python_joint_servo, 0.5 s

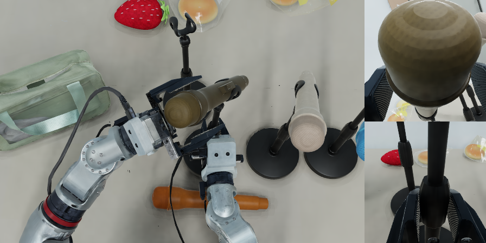R joints -25 8 23 -18 3 40 -24, 381 -7 123, 99 13 -10, 13 -99 -2, 24. L joints -50 47 -15 -14 -53 5 -25, 325 15 334, 33 -88 34, -81 -45 -37, 71. Camera 59 35 903, 38 2 -92, 5 -100 0
right.servo_j([-0.441, 0.138, 0.395, -0.314, 0.051, 0.695, -0.420])
right.gripper.move(0.024)
left.servo_j([-0.869, 0.815, -0.259, -0.247, -0.923, 0.083, -0.434])
left.gripper.move(0.071)

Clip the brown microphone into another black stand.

right.servo_j([-0.438, 0.141, 0.394, -0.316, 0.051, 0.693, -0.441])
right.gripper.move(0.000)
left.servo_j([-0.764, 0.870, -0.188, -0.263, -0.955, 0.020, -0.502])
left.gripper.move(0.073)
